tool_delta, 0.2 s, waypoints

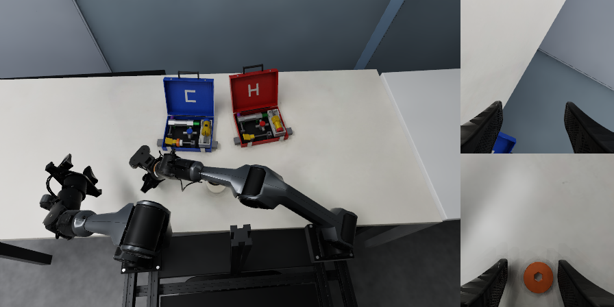R -266 898 395, -44 86 27, 53 0 85, 50. L -454 746 357, -32 35 88, -49 -86 16, 60. Camera 922, 0 88 47, 100 0 0

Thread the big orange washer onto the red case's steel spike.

R494506508499498501501 L500500500500500500499
